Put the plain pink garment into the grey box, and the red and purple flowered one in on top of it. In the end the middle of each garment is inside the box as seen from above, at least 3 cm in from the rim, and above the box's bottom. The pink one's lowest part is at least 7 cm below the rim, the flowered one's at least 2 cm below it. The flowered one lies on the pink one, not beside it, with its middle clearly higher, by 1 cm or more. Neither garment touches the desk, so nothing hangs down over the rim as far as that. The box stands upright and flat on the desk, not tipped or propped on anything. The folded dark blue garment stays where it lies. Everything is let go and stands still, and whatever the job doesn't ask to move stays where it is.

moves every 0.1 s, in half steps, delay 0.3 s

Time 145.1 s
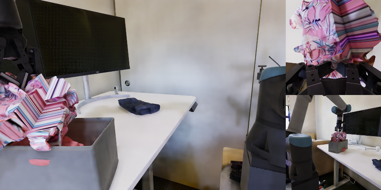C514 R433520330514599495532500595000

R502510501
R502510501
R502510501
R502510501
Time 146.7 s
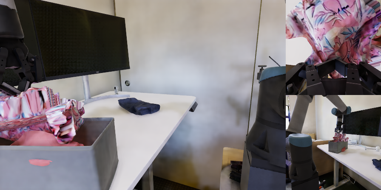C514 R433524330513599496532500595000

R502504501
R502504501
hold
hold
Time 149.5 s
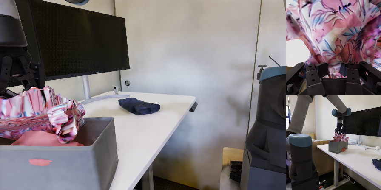C514 R433528331514599495532500595000

R501506503
R499504502
hold
hold
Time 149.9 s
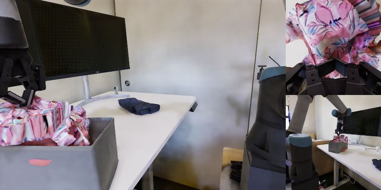C514 R433529332514599495532500595000

hold
hold
hold
R500488500501498503534
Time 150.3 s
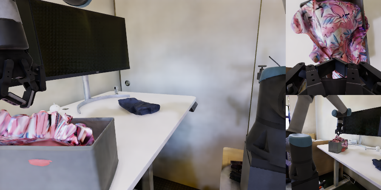C514 R433529332514599495532500595000

R499476502501496505534
R499466502503494507533
R500462500501494505519
R500462500501494505507
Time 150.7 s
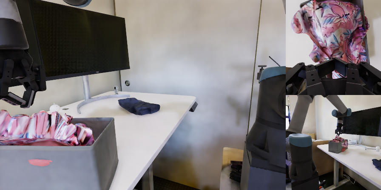C514 R433528332513599496531500595015

R500460500500494507540
R501460503502496508540
R501458503502496508540
R500458504502496508537
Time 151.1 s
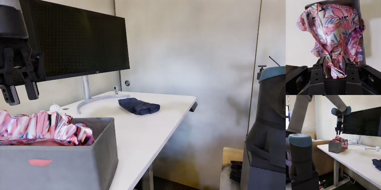C514 R434522332510599497527500596035

R500460504502494508524
R501460505502494508512
R504460509500494507500
R504460512500494507500
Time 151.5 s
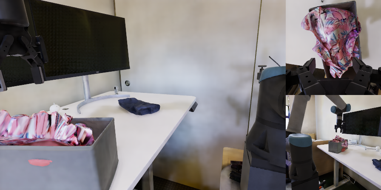C514 R434517333506600498525500597085

R504460512500494507500
R503462511502496508500
R503472507
R502484504
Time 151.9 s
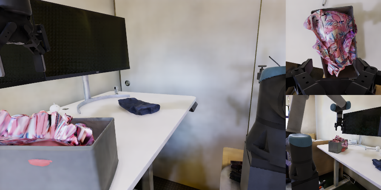C514 R434511335502600499521500598085

R502492501
R502494501
R500494500
R500494500
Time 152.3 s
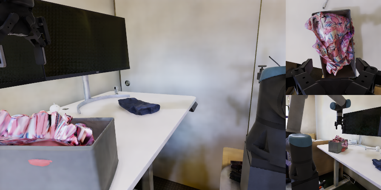C514 R435508336500600500520500598085

R500496500
hold
hold
hold
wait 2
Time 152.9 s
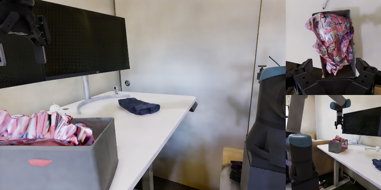C514 R435508336500600500520500598085

hold
hold
hold
hold
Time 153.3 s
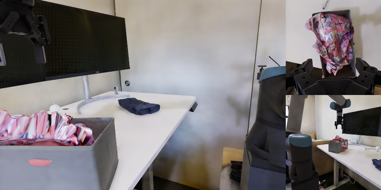C514 R435508336500600500520500598085

hold
hold
hold
hold
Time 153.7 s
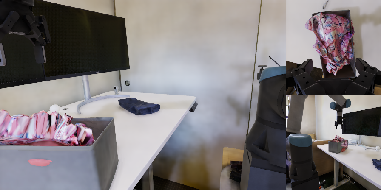C514 R435508336500600500520500598085

hold
hold
hold
hold
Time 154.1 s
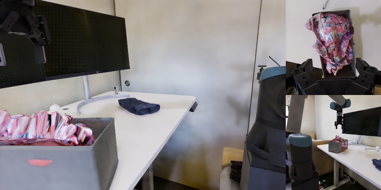C514 R435508336500600500520500598085

done
